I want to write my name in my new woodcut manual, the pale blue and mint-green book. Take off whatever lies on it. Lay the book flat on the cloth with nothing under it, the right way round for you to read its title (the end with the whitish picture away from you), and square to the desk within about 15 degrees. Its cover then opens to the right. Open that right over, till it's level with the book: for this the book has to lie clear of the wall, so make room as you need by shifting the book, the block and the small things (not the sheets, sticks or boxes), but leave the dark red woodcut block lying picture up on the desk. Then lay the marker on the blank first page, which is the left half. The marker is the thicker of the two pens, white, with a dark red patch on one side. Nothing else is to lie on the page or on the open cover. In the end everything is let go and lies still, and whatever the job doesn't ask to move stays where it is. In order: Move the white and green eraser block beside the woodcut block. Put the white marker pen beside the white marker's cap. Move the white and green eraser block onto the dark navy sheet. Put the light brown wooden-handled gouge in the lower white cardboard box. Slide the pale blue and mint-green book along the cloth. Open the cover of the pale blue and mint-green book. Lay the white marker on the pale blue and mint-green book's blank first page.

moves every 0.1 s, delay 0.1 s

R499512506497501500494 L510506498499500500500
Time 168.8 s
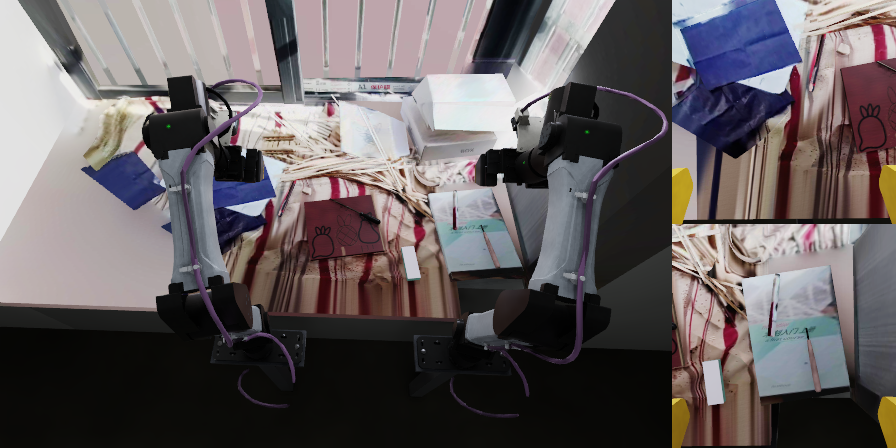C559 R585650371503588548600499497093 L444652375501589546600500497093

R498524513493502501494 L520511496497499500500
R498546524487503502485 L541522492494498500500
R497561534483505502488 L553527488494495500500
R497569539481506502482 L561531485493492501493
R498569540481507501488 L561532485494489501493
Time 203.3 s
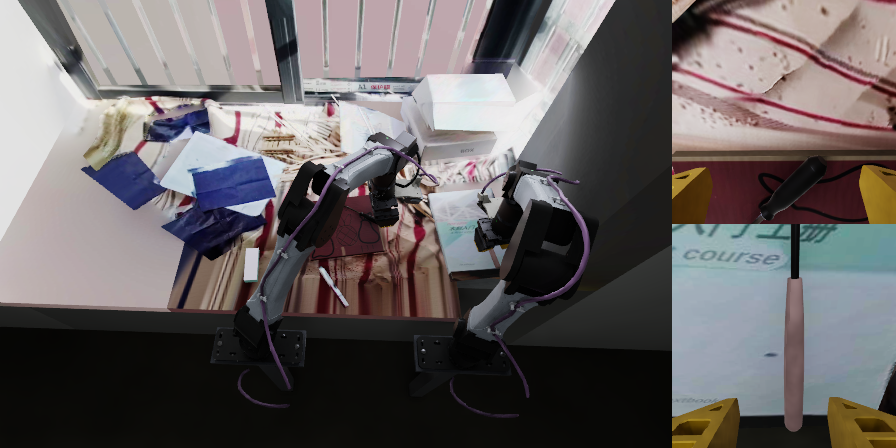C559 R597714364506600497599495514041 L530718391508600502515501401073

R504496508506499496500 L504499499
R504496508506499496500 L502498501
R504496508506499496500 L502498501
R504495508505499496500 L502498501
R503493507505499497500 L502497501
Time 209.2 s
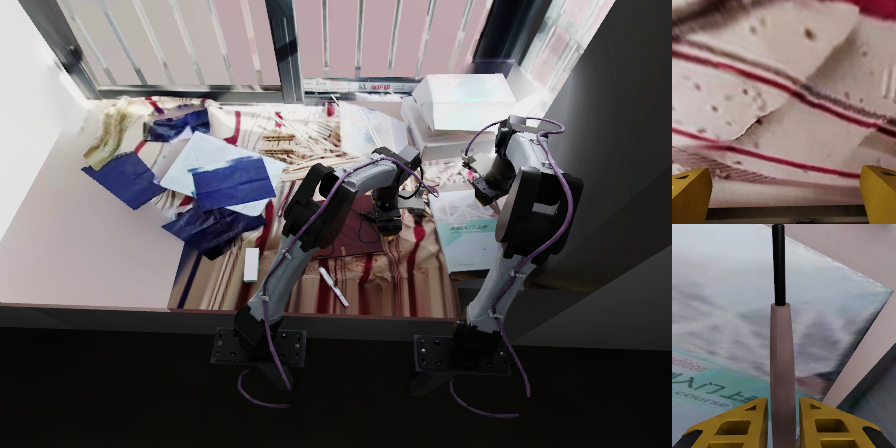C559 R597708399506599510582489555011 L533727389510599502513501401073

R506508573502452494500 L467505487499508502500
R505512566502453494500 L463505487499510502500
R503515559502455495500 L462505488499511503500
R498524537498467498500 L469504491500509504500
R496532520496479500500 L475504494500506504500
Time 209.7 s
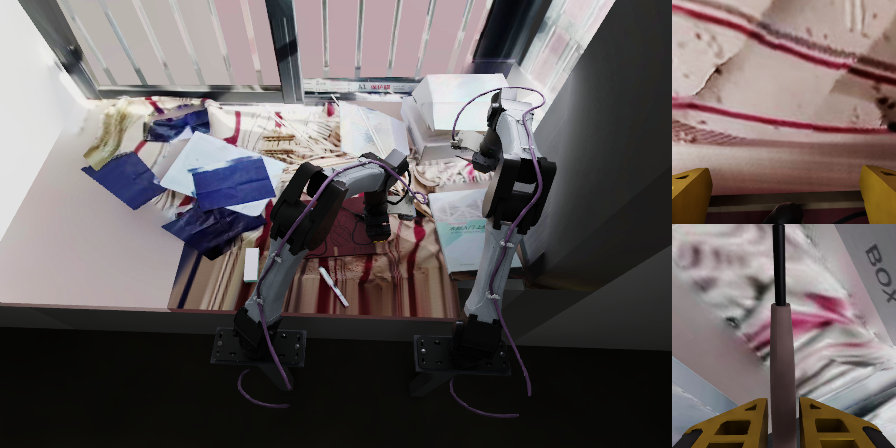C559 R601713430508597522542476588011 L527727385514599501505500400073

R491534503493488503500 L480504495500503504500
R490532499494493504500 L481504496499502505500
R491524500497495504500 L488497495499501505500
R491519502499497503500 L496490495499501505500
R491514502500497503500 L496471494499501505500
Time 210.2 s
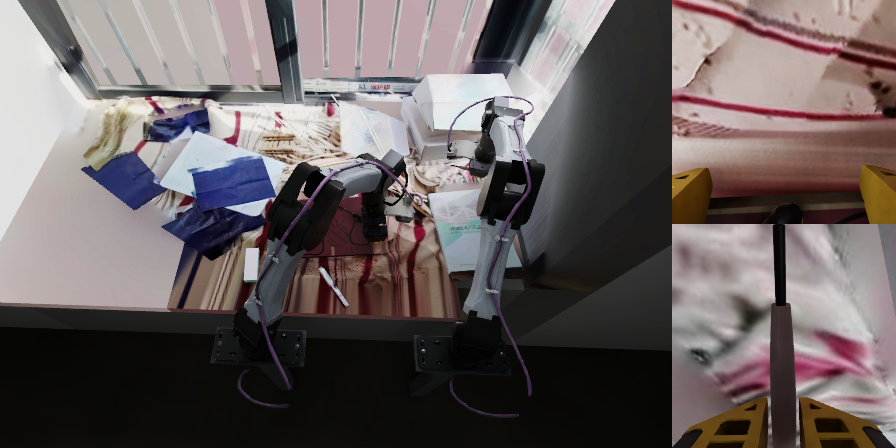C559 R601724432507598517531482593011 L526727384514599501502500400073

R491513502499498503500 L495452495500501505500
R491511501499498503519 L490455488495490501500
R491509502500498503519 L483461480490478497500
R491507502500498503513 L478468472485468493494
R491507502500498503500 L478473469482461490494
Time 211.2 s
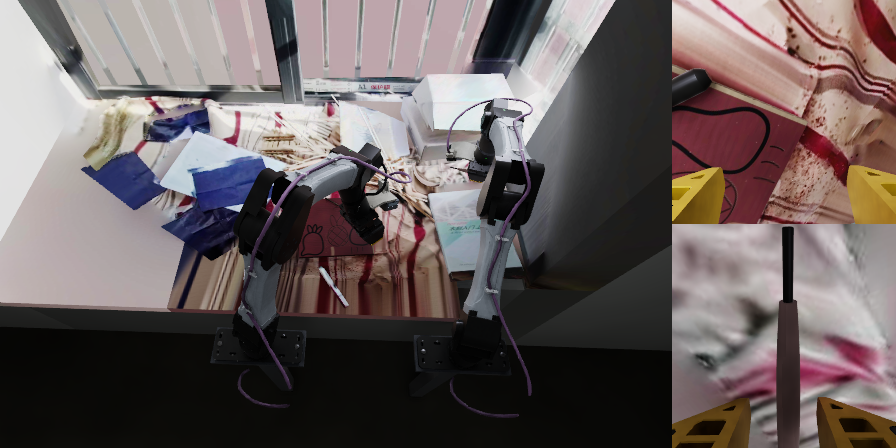C559 R601725431506599515531484593030 L518712369530594484554469421058

R481458486500536506512 L494479480484455483495
R480469482499545507515 L493480480484455483492
R480479479497550508510 L494480481485456483494
R480483476496552509514 L495481484486459484493
R480483474495553508509 L496482487487462484500
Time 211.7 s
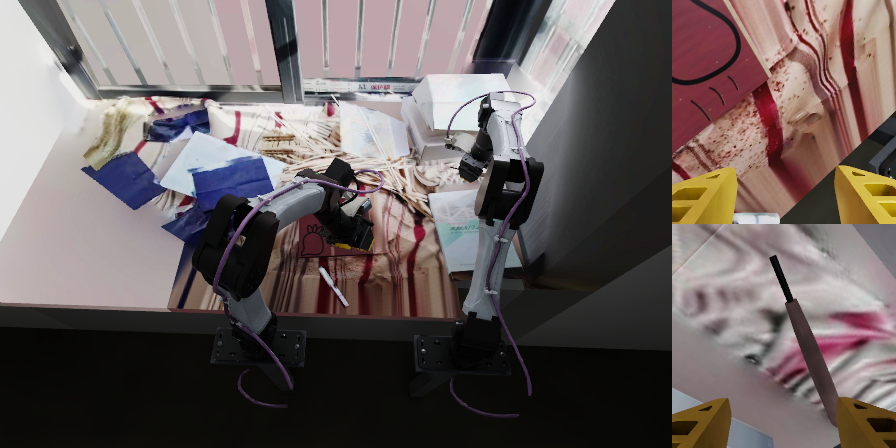C559 R596719427506599511568488572052 L512707357551585487578447467046

R481482475496552508512 L498485493490469487500
R480482476496550508508 L499487497493476489500
R482481480497541507508 L501490502497485492500
R483482485498533506500 L501492504500490494500
R485482489499521505500 L500494504502494495500
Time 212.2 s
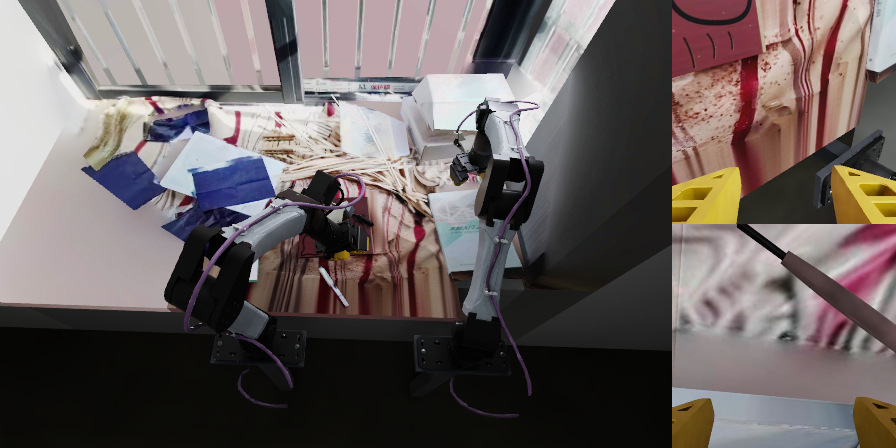C559 R595719420504600502597495525068 L511704353562578494578438499043

R486483491500513504500 L499495503502496496500
R488482493500507504500 L499495502503497496500
R489482494501504503500 L499495502503498496500
R489481495501503503500 L499495502504498496500
R489481495501502503500 L499495502504498496500
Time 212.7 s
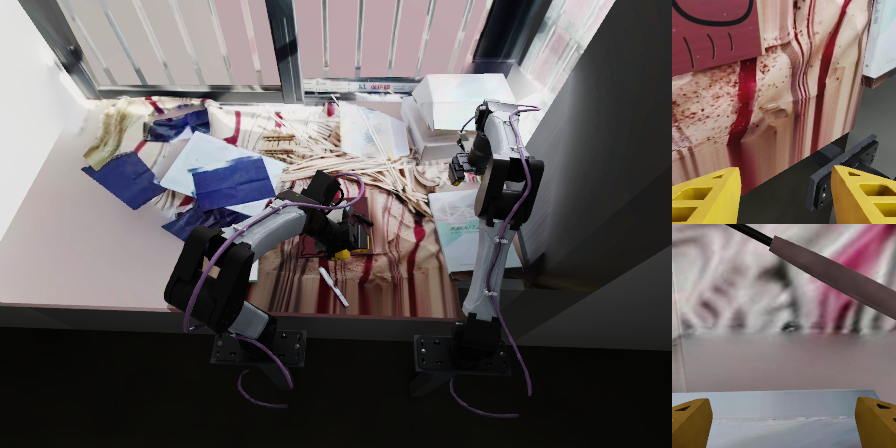C559 R594719419503600500599497513069 L512704354563578495578437502043

R489481496501502503500 L499495502504498496500
R489481495501501503500 L499495502504498496500
R490481496501501503500 L498495502504499496500
R490481496501501503500 L498495502504499496500
R490481496501501503500 L498495502504499496500
R490481496502501503500 L498495502504499497500
R490481496502501503500 L499495502504499497500
R491483496502501503500 L499495502504499497500
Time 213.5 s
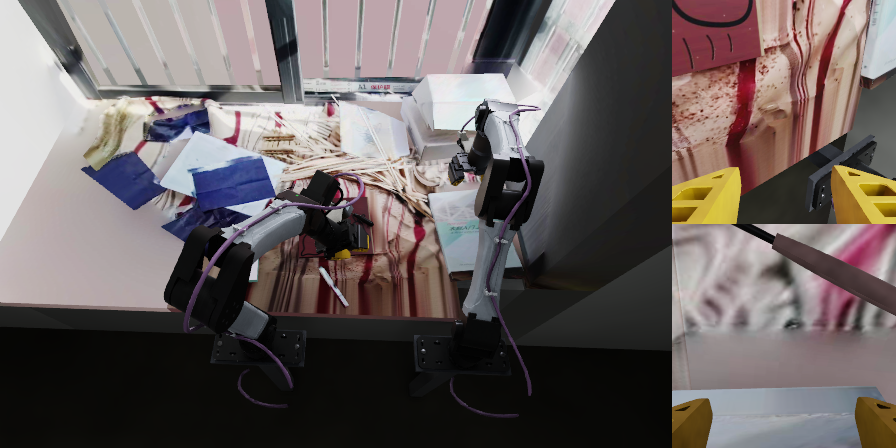C559 R594718418503600501599497512069 L512704354563577495577437503043

R492487496 L498495502504499497500
R492491495 L499495502504499497500
R493492496 L499495502504499497500
R493493496 L499495502504499497500
R493492496 L498495502504499497500
R493492496 L498495502504499497500
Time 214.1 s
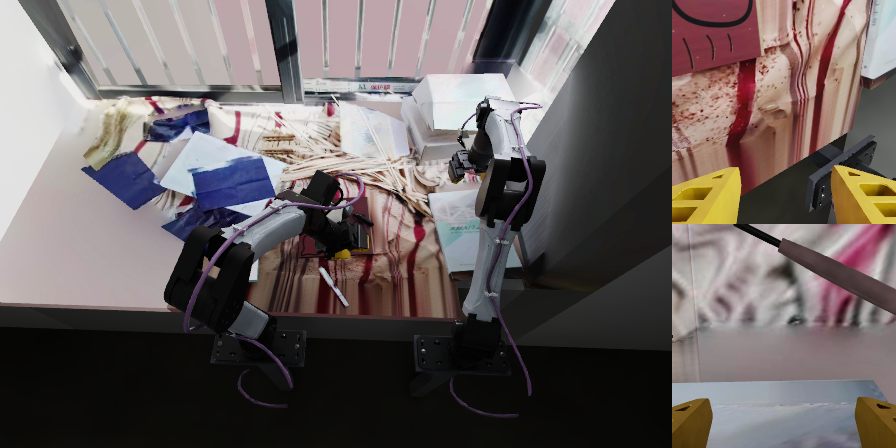C559 R593716419502600502599498512069 L512704354563577495577437502043

R493492496 L499496502503499497500
R493492496 L499498501503499497500
R493492496 L499498501503499497500
R494493496 L499498501503499497500
R496494497 L499496502503499497500
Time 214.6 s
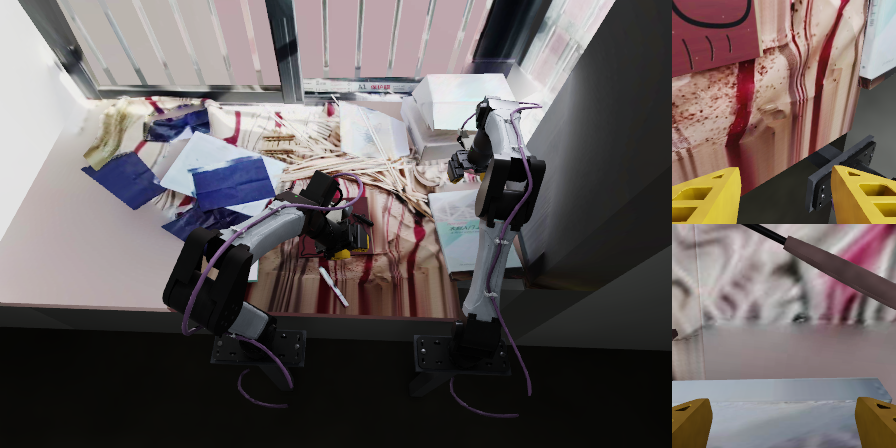C559 R592716418501600502599499511069 L512704354564577496577436502043

R498496498 L499496502503499497500
R500499498 L499496502503499498500
L499496502503499498500
L499496502503499498500
R499512500 L502498507506505500500
R499524502 L505500512509512502500
R499532505 L511503522514525506507
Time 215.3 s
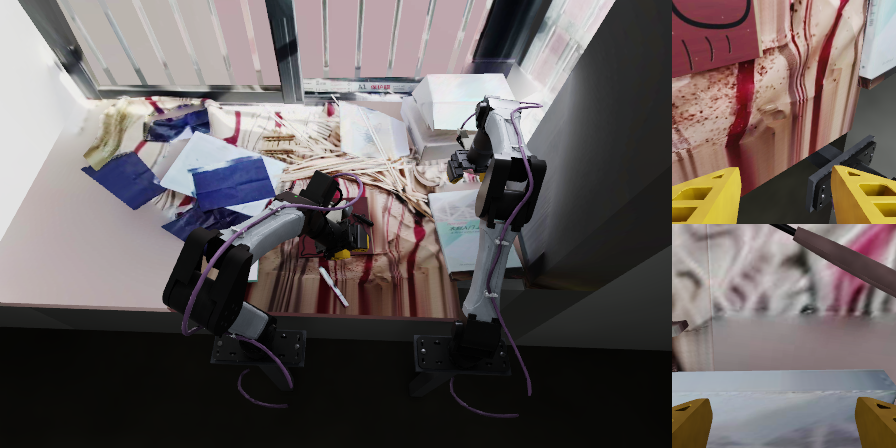C559 R591716416500600500599500511069 L512703354564577496577436500043

R501534510503500499500 L516507531519536511507
R502527512504500499500 L516511533522545515511
R502520512503500499500 L514515530525550518507
R503515502503502499500 L510517528525552520510
R503514490502504499500 L507519527525553521507
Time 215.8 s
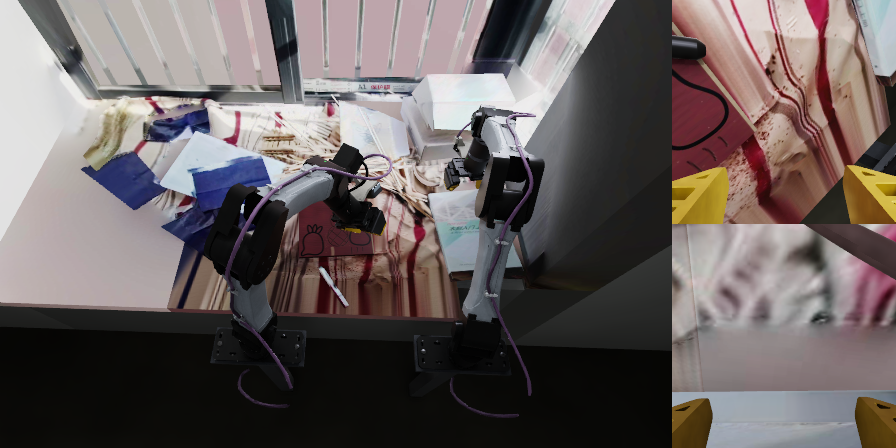C559 R591722416500600500599500511069 L521704369552585490573449454057

R503511480502505499500 L505519527524553523510
R504507470499507500500 L504519528524554524506
R503508463496508501500 L502520526523553524509
R504510460495509501500 L499522525522552524506
R506512457494510501500 L494530519516540521505
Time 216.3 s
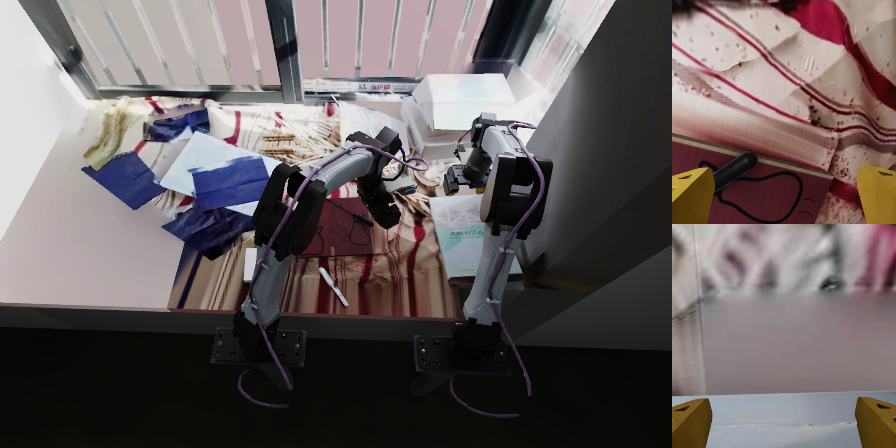C559 R590722411501600507600498508069 L530709383528596495535485408072

R507513454493511501500 L492538514511529518500
R508515452492511502500 L489543507506518514500
R508515456493510501500 L491544505504511510500
R509515462494509500500 L494539503503507506500
R510515465495509500500 L495537501503505505500
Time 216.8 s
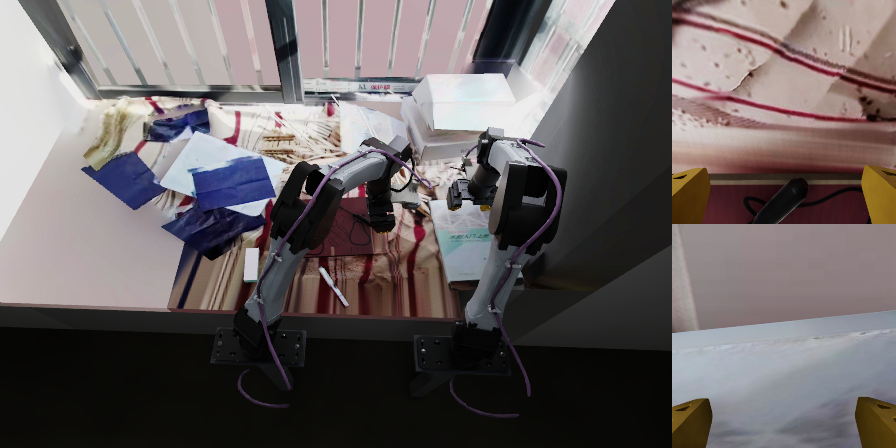C559 R590721396500600506600500499069 L529720387514599499509498400075

R509514476496507500500 L495529501502504505500
R509514483496505500500 L495522501502503505500
R510509504496504499500 L488516500501504505500
R510503520496504499500 L478515497501505505500
R512484515495500499500 L470514495500506506500
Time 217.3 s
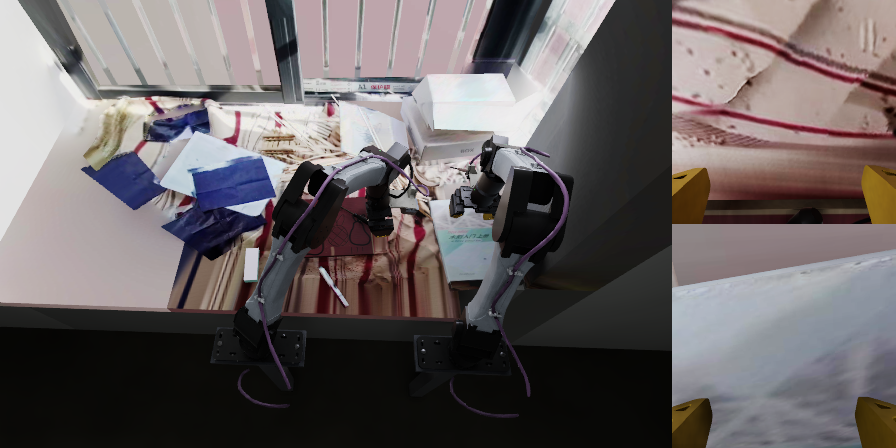C559 R591721391500600505600500494069 L529726387514599500507499400075

R512468506496497499500 L467507497501506505500
R512476482492483497500 L464504498501505505500
R514486468490470495500 L462504497501504505500
R520493463490460492500 L470504497500504505500
R523499459490455491500 L477504498500503506500
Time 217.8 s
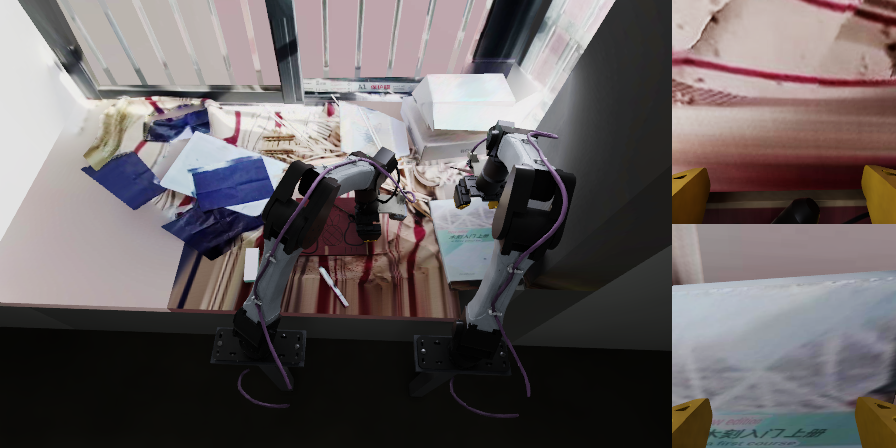C559 R592712392501600502600499509070 L521727386515599500502500400075

R525503460489453490500 L483504498500502506500
R526504461490451490500 L485504498500502506500
R527503465491451490500 L496498497500502506500
R529502468493450490500 L507492496500502506500
R530501473494450490500 L507472495500502506500
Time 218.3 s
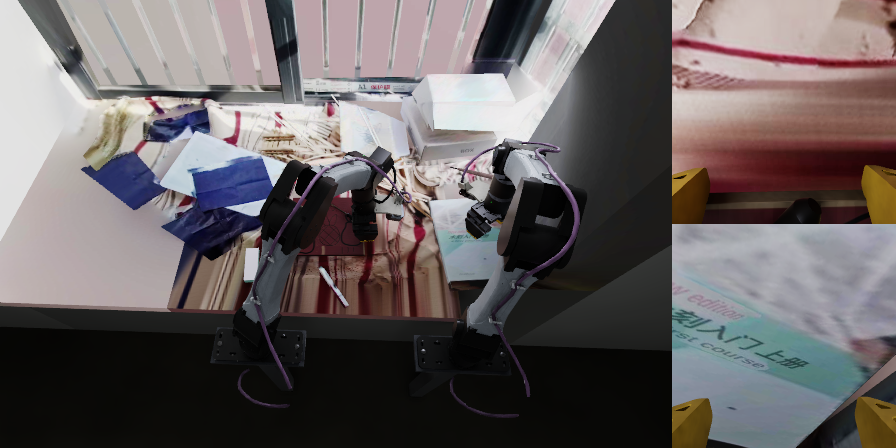C559 R596712375509599492580497559070 L520727386515599500501500400075

R530502474494449490500 L505455494500501505500
R529502475494449489505 L492460483492487502495
R529502475494450489505 L482466474485473499495
R529503481495455490500 L479472464479461494491
R529505487495461490500 L478478459476454489493
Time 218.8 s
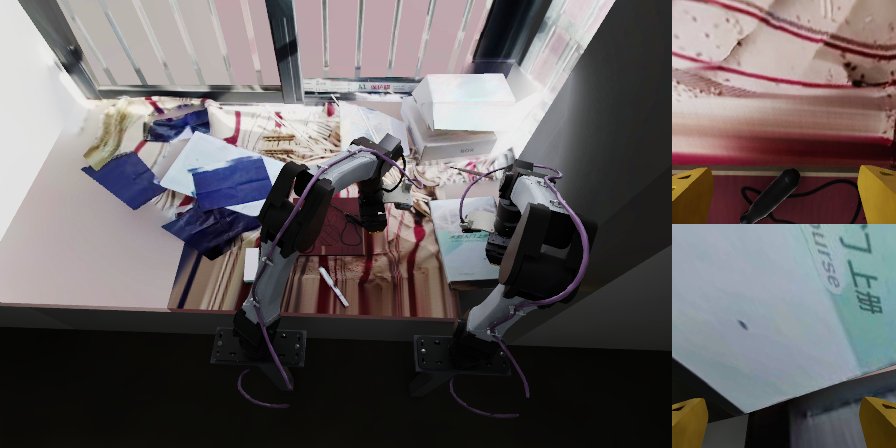C559 R600713361520598494535499594074 L524714384517598498511496401069

R529511496497473492500 L478484457473450488490
R529517500498483493500 L484485459474449486494
R525513504499490494500 L492484465476448484491
R519510505499494495500 L495482468477448482494
R514508505499496496500 L496481471478448482490
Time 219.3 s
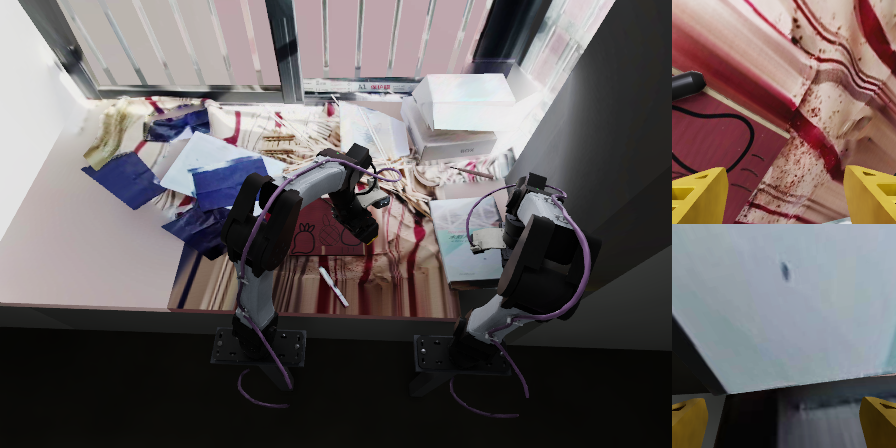C559 R606715357525597499509499600074 L514710367536592485561465429055

R512508502498498497500 L496482473478448481493
R511508501497499497500 L498483478480453483493
R511508500497499497500 L499485482482458484500
R511508500497499497500 L502487491486468487500
R511508500497499497500 L502490495489475490500
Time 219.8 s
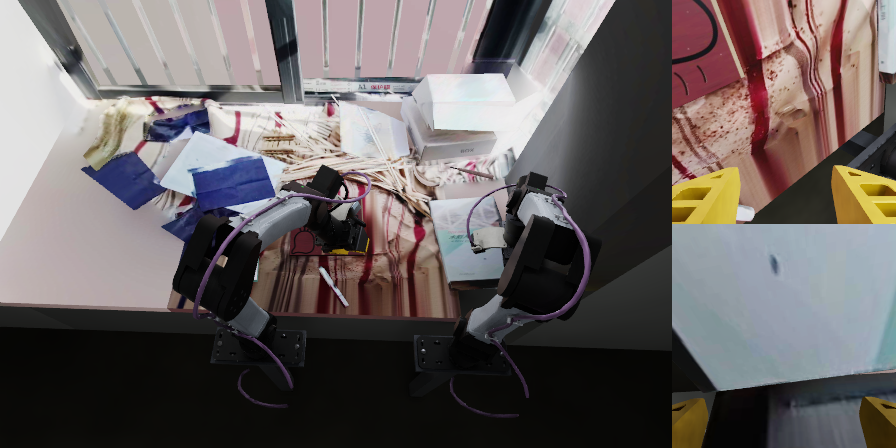C559 R606715358526597500507498600074 L511705354559581493579441483043

R511508500497499497500 L503493501493484493500
R511508500497499497500 L502496502497491495500
R509507499498500497500 L502497503499495497500
R508505499 L501498502500497498500
R508505499 L500498502500498498500
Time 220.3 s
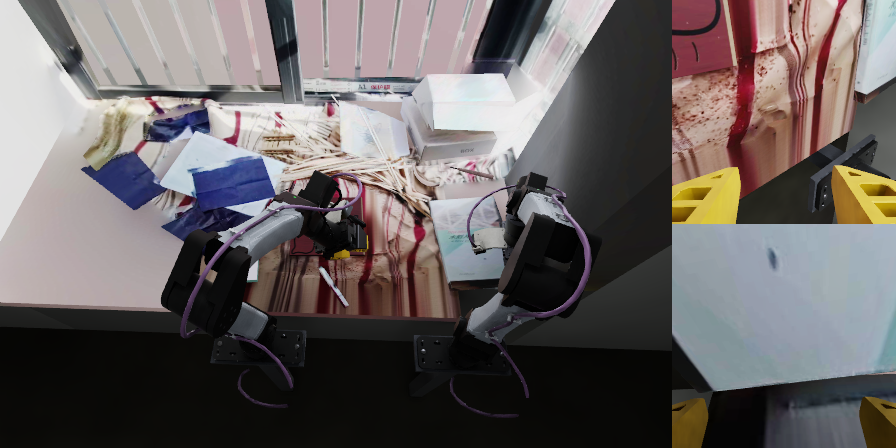C559 R607716358527596500507498600074 L511703354564577497577436500043

R507505499 L500498501
R507505499 L500498501
R507505499 L500498501
R507505499 L500498501
R507505498 L500498501
R506505498 L500498501
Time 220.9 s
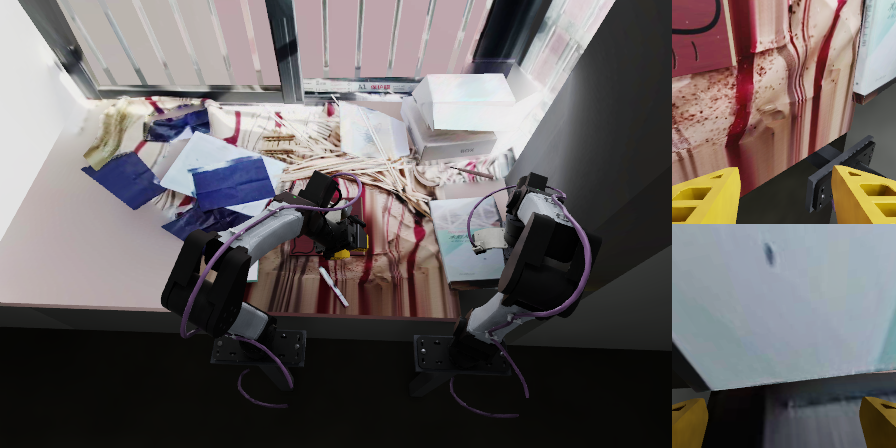C559 R608716358528596500507498600074 L511703354564576497576436501043

R504503499
R502502500
R502502500
R502502500
R502502500
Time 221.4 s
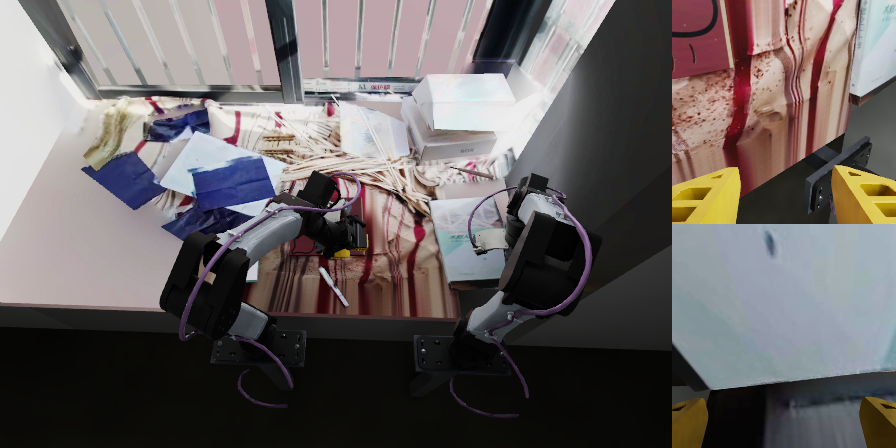C559 R609717358528596499507499600074 L512703354565576498576435501043

R502502500
R502502500
R501501500
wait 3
R493491510500506504500
R486482520501512508500
R479476537503524510496
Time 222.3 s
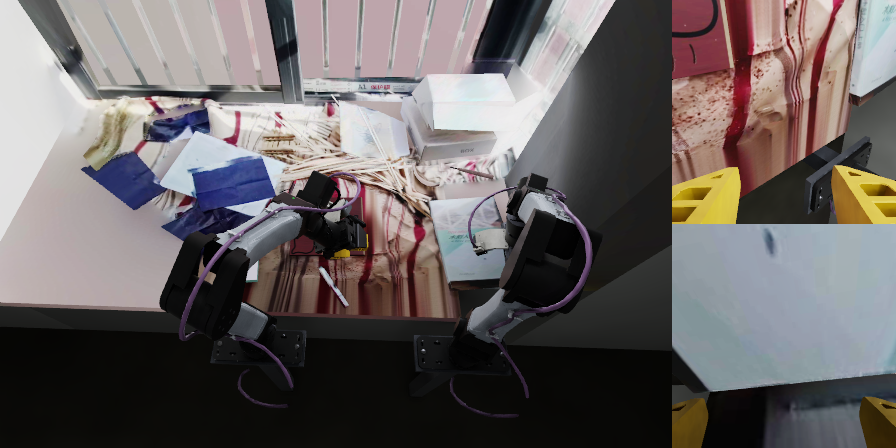C559 R609717359528596497509500600074 L512703354565576498576435501043

R469476546505533512500
R464487548505541513500
R463496545504547513500
R466500543503550512500
R466499545503551511500
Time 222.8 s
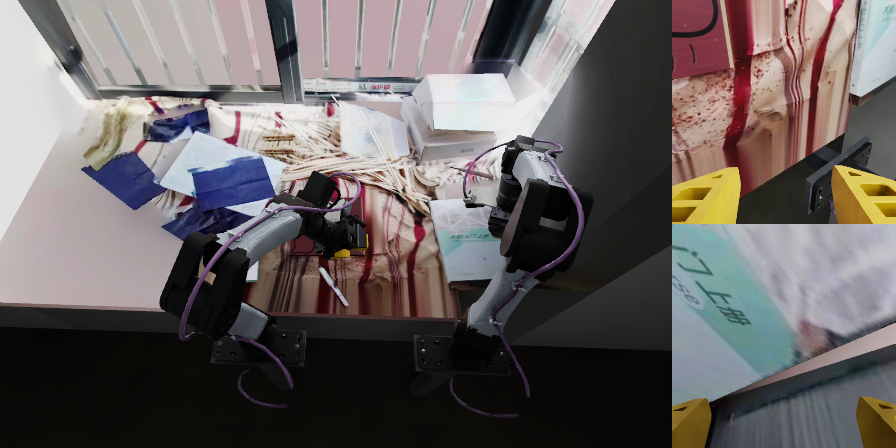C559 R604711382520598498545493589071 L512703354565576498576435501043

R467498547504552511500
R466498547504552510500
R466498546503552511500
R465499545502552511500
R467503538501547510500
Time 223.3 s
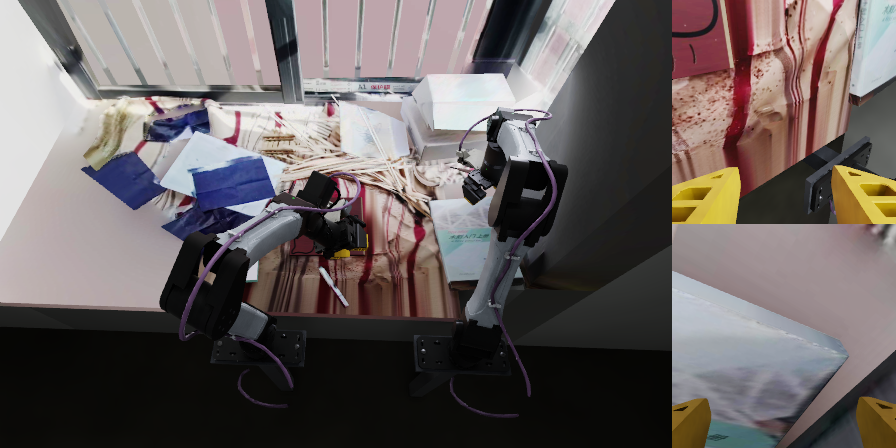C559 R598712405511599500587491549071 L512703354565576498576435501043

R469507530499542510500
R474517513494529508500
R479526504491519507500
R483527495490511505500
R484523493492506505500
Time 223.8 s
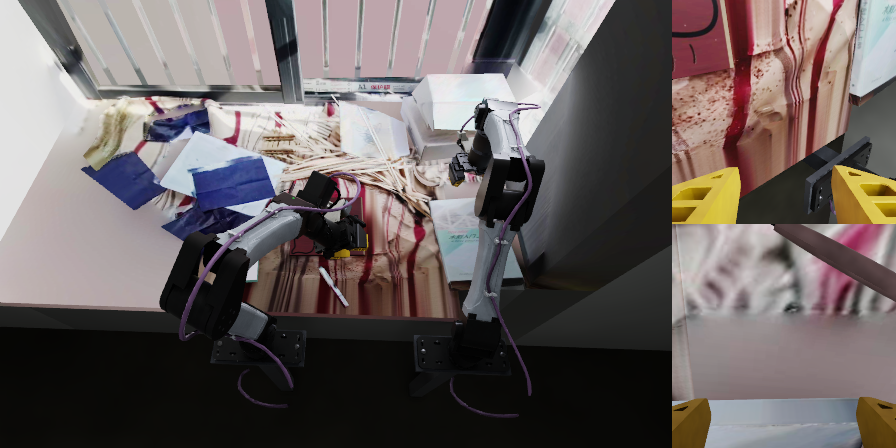C559 R594719416505600497599495512071 L512703354565576498576435501043

R485517495494504504500
R486515497495503503500
R486513497495502503500
R486510498496501503500
R487503499498501503500
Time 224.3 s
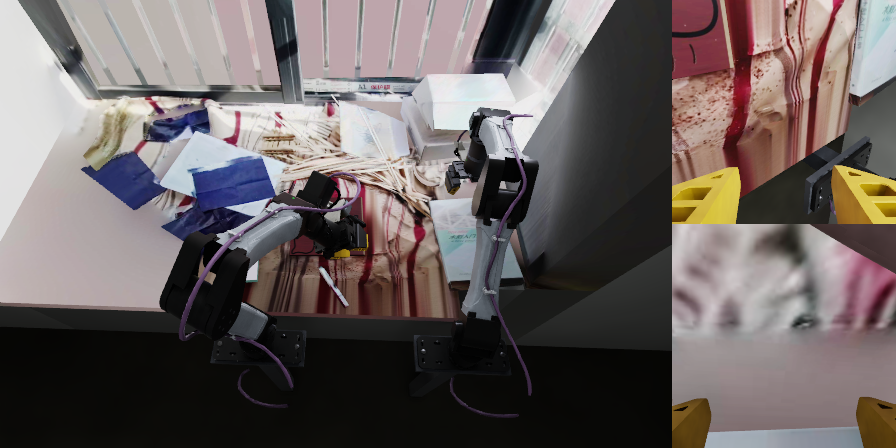C559 R593726415504599491600497509071 L512703354565576498576435501043

R487498501499501503500
R488498492499503503500
R489498483498505503500
R489498473498506503500
R491498470497507503500
R500500500500500500500
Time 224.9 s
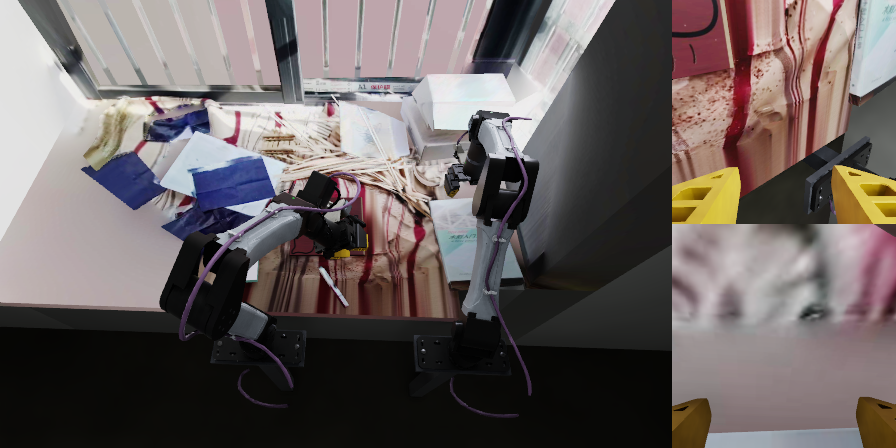C559 R593727413504599491600497508071 L512703354565576498576435501043

R500500500
R503503512
R499503499
R499501497
R499501497
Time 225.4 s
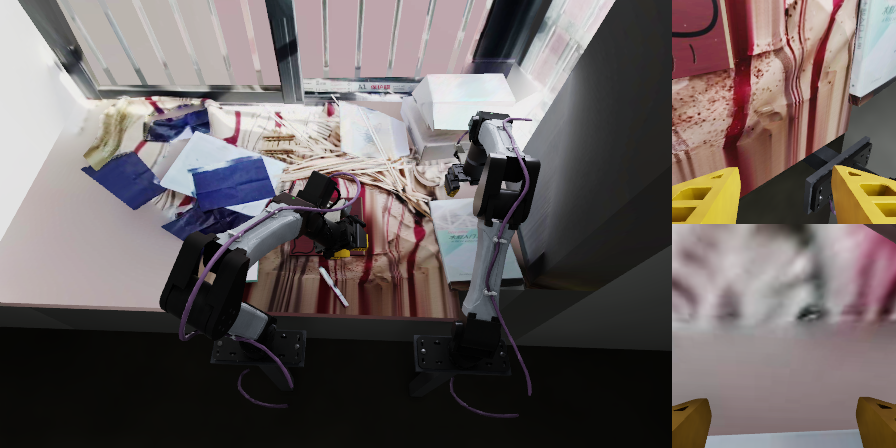C559 R593727413504600492600497508071 L512703354565576498576435501043

R496497496497500502500
R494493494495500504500
R493493488494500504500
R491495481492500504500
R491498474491500504500
R490497469490501503500
R492494468492502503500
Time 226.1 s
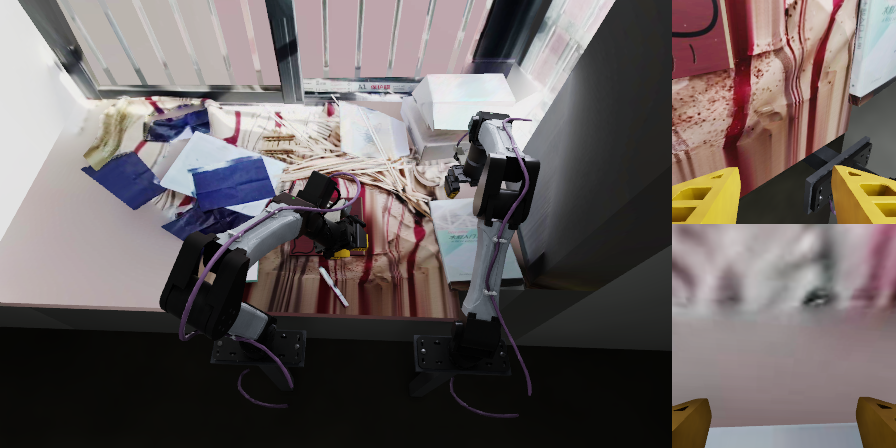C559 R593727411503599488600498508070 L512703354565576498576435501043

R494495467493504503500
R496495463492506503500
R497495458490508503500
R497496456490509503500
R497496456490510503500
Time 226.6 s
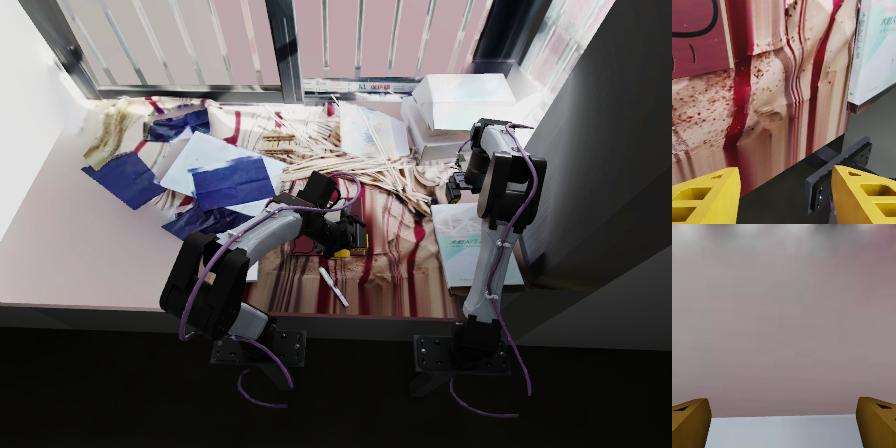C559 R593727404503599488600498507070 L512703354565576498576435501043

R497495456490510503500
R497495456490511503500
R496495456490511503500
R496495456490512503500
R495495464491509503500
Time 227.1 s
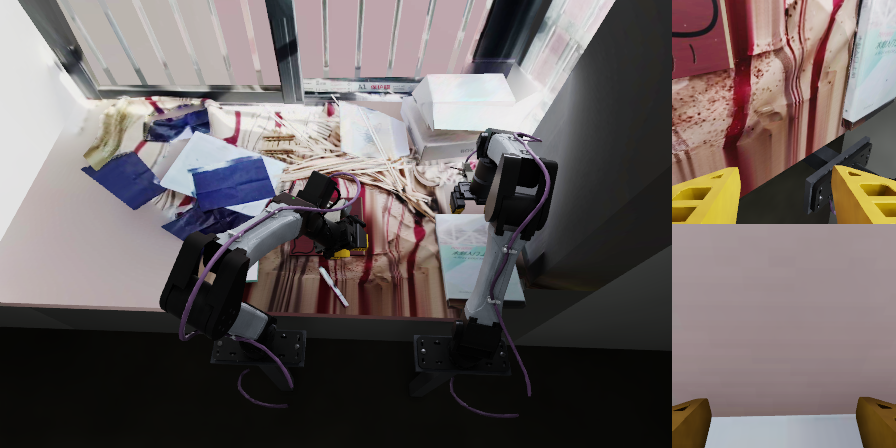C559 R594727395501599486600499499070 L512703354565576498576435501043

R494494472491508503500
R493494477492506503500
R493494478492506503500
R493494478492506503500
R493494478492506503500
R493494478492506503500
R493494478492506503500
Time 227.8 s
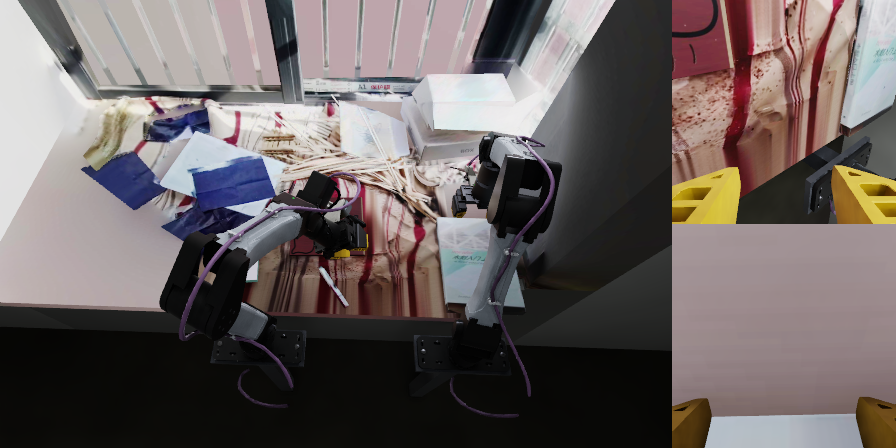C559 R595727392501599485600499497070 L512703354565576498576435501043

R493494479492505503500
R493495481492503503500
R493495482492502503500
R493495483493502503500
R493495483493502503500
R493495483493502503500
R493495483493502503500
R496490493496501503500
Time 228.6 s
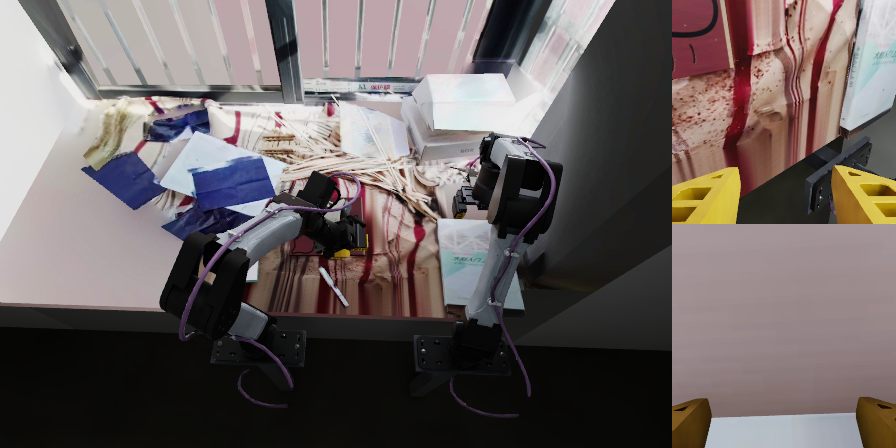C559 R595727391501599484600498494070 L512703354565576498576435501043

R500485505499500502500
R502468506504496502500
R503454507509492501500
R505455498509479500500
R507456489508467499500
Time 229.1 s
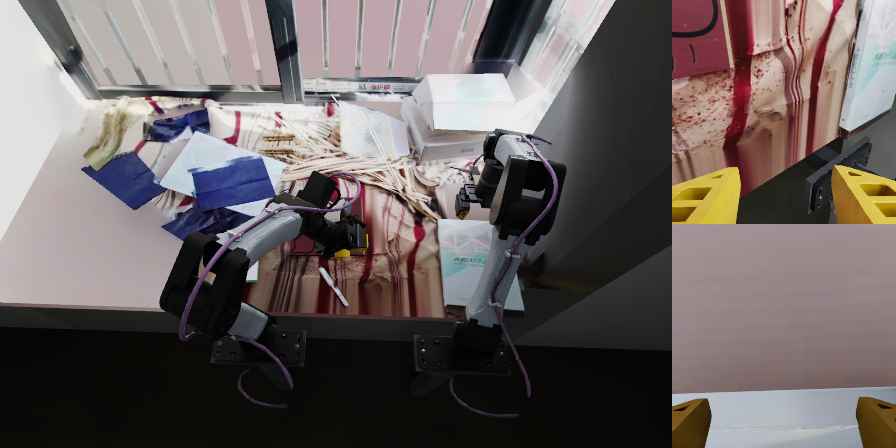C559 R596721390500599484600499495070 L512703354565576498576435501043

R510471478504457498500
R514486473500452497500
R518493473498449496500
R522493478500447494500
R524492483503446494500
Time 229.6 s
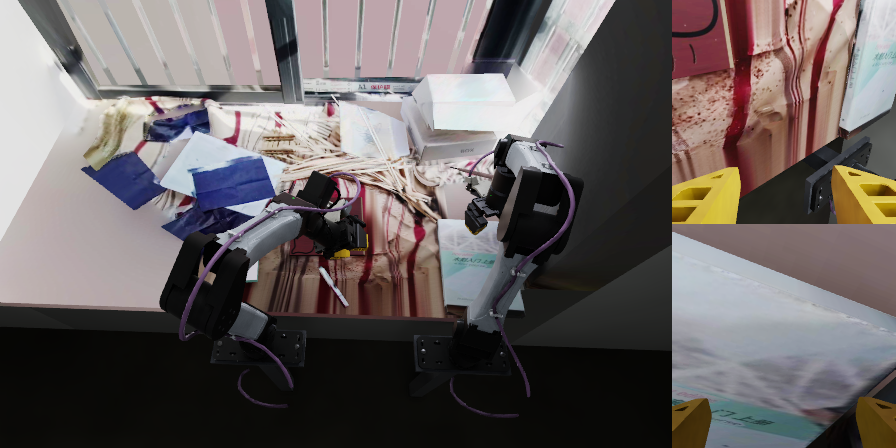C559 R597715375504598481593503538070 L512703354565576498576435501043

R525491486504445493500
R526491488504445493500
R527492489504445492500
R527493489503445492500
R528492490503445492500
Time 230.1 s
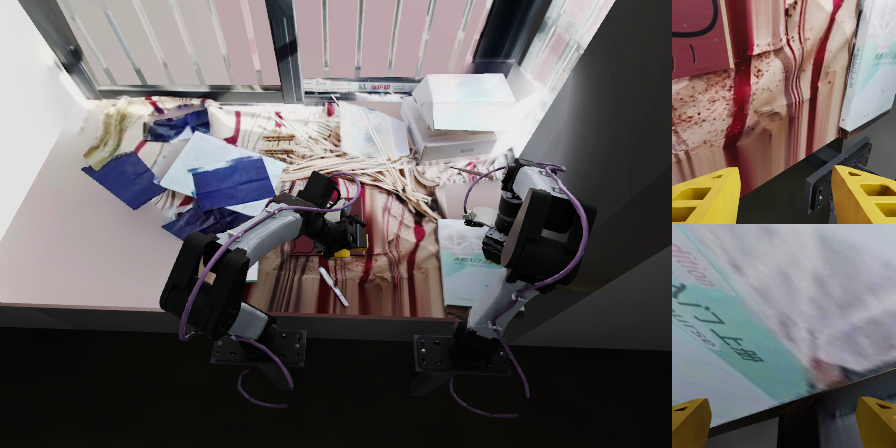C559 R601715360515597483557506582070 L512703354565576498576435501043

R527494496503451492504
R527496502503458492500
R528502511504469493500
R529507516505479493500
R524503520506486493500
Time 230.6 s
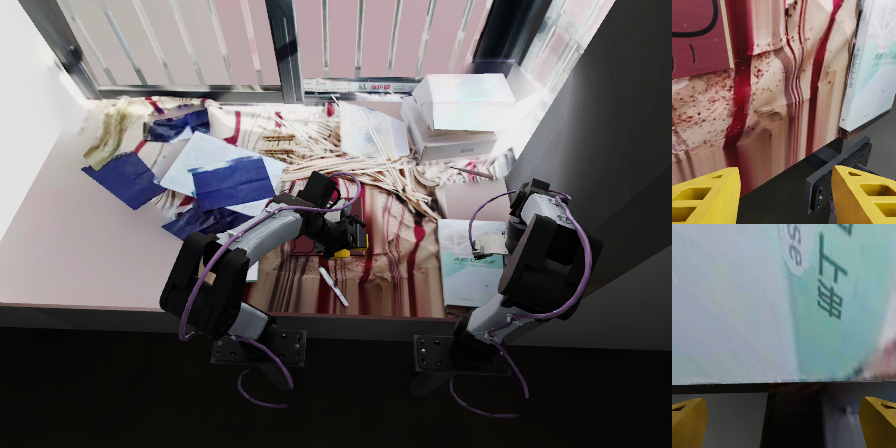C559 R606716350522597489517508598074 L512703354565576498576435501043

R518500521506490494500
R514497520505492495500
R512497517504493495500
R511497516504494495500
R511497516504495495500
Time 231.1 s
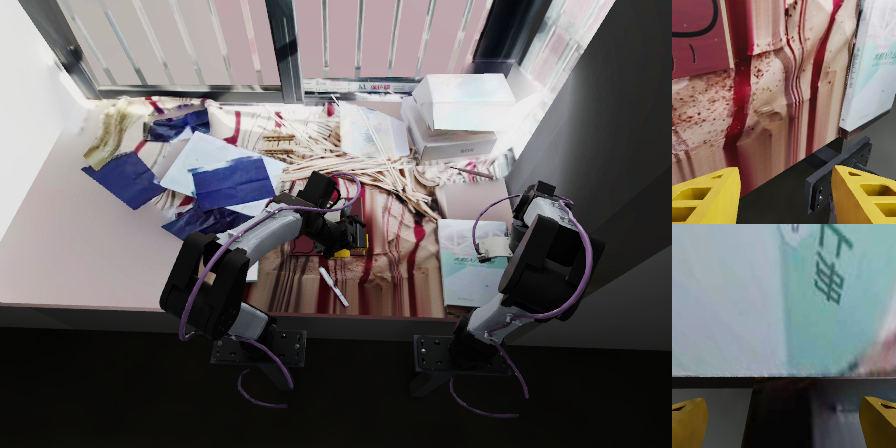C559 R609717351524597492511506599074 L512703354565576498576435501043

R511498516504495496500
R510497515504495496500
R510497515504495496500
R510497515504495496500
R510497515504495496500
R510497515504495496500
R510497516504495496500
R510497516504495496500
R509498514504496496500
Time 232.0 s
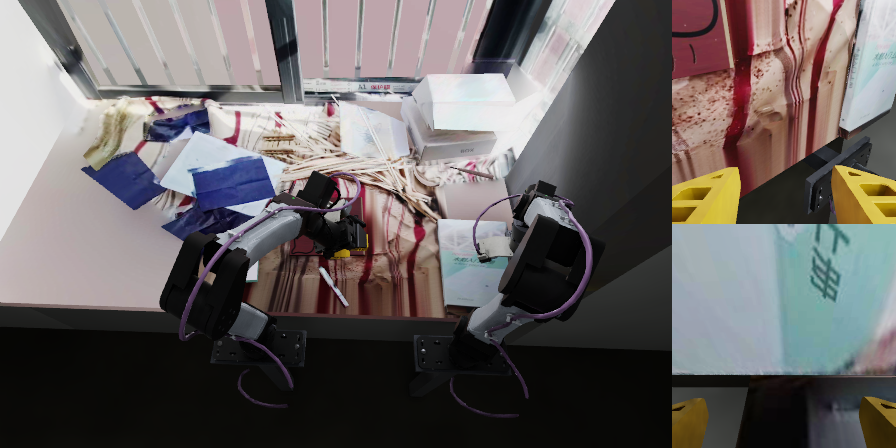C559 R609717351525597493509505599074 L512703354565576498576435501043

R508498513503497496500
R508498512503497496500
R507498511502497497500
R507498511502497497500
R507498511502497497500
R507498511502497497500
R507498511502497497500
R507498511502497497500
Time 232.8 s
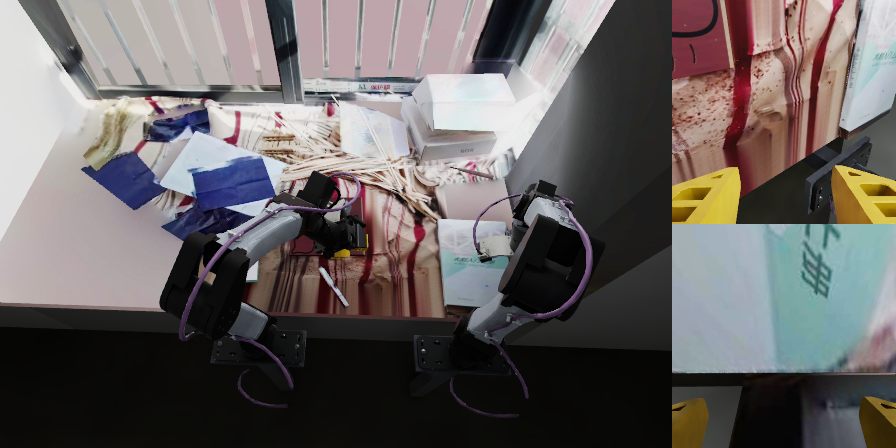C559 R610717352526596494509504600074 L512703354565576498576435501043

R506497510503498497500
R506496510503498497500
R504495508502499498500
R503496507
R503496506
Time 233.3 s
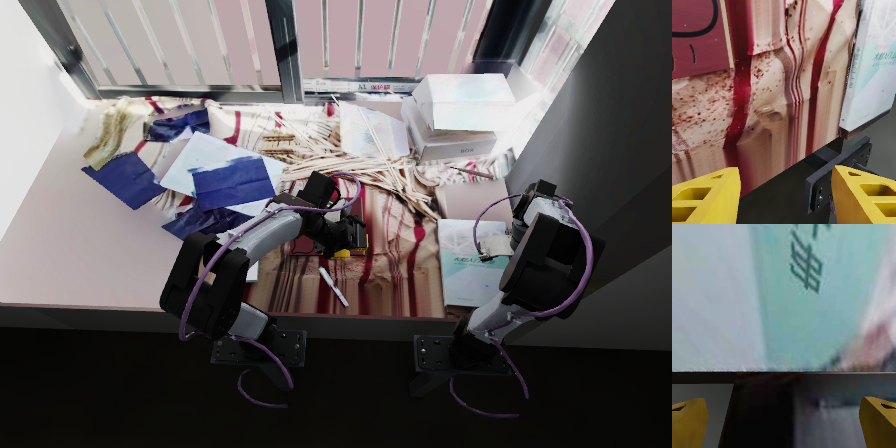C559 R611718353527596495507503600074 L512703354565576498576435501043

R503496506
R503495506
R503495507
R507501507502498499500
R511506508502497499500
R511511508502497499500
R508514506502498499500
R504516505
R502518502
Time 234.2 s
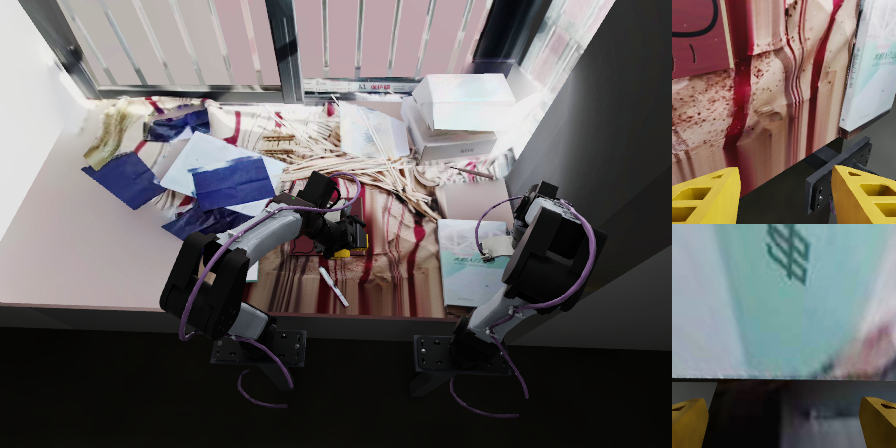C559 R613721355528596496505503600074 L511703354565576498576435501043

R501514500
R501508501
R499504500
R498503499
R489503499501500506500
